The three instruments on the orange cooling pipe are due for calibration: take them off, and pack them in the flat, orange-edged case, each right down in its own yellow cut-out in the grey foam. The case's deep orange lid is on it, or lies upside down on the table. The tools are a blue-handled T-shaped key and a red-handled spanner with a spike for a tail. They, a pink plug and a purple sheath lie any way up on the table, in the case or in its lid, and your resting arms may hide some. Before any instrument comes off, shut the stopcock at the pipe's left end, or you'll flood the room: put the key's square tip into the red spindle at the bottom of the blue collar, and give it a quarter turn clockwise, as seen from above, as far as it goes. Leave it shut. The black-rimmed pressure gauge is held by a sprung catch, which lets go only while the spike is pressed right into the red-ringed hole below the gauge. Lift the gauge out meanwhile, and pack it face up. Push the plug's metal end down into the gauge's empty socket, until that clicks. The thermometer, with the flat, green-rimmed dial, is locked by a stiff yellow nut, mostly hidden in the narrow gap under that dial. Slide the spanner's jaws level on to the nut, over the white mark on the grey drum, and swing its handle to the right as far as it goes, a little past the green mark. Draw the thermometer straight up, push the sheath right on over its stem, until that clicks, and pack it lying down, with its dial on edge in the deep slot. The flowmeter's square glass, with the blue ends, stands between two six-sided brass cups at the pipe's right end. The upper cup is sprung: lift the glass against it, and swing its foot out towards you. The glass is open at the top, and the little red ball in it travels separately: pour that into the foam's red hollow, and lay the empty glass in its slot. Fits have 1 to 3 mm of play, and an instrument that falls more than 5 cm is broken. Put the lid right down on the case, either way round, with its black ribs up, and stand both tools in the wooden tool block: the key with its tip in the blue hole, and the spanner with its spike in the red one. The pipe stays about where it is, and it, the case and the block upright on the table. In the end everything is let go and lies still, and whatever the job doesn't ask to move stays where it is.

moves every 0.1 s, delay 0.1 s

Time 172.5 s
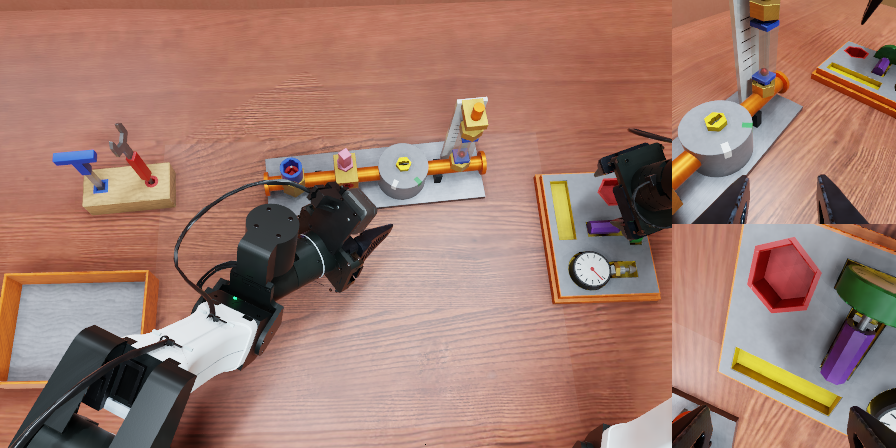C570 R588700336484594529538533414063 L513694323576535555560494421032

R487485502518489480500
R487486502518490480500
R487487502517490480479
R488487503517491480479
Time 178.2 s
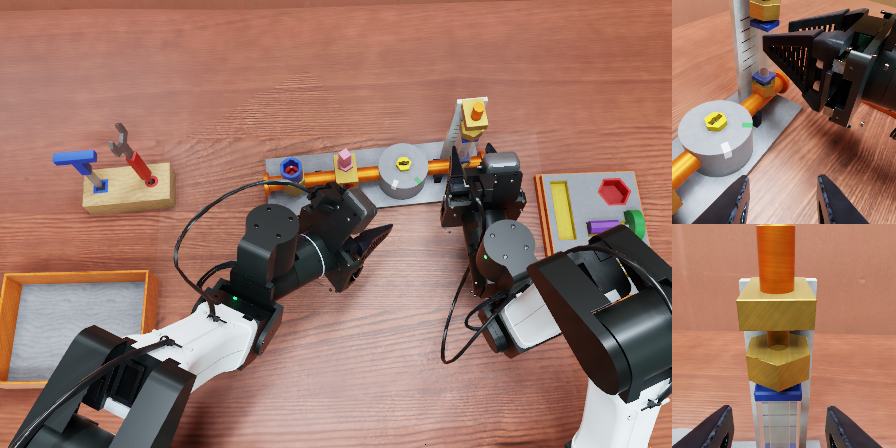C570 R543694350492508599600499508043 L513694323576535555560494421032

R499515510496499499500
R499515508496499499500
R499514508497498499500
R500515508497498499500
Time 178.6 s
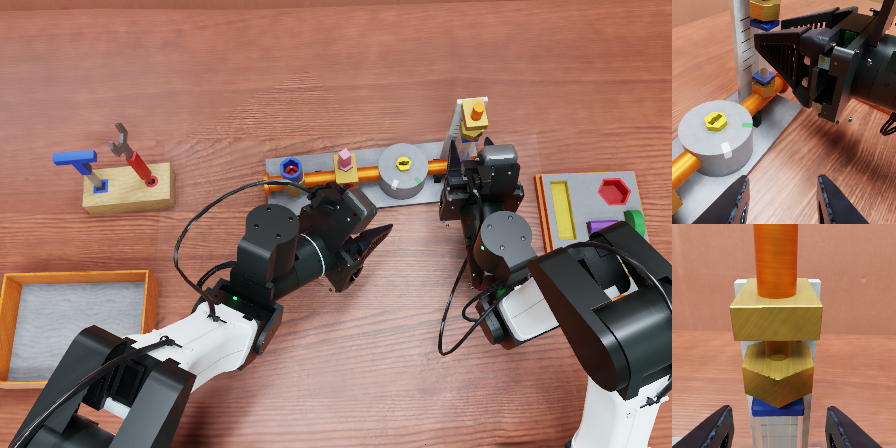C570 R543694352492508599600499508043 L513694323576535555560494421032

R500516506497498499500
R499516504497498499500
R499515502496498499500
R500514502497499499500
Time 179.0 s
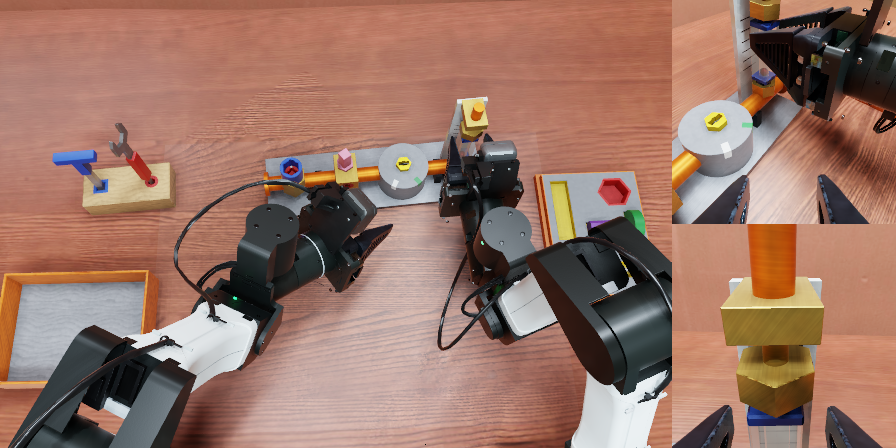C570 R543695353492508599600499508043 L513694323576535555560494421032

R500513502497499499500
R500512502497499499500
R500510501
R500507501
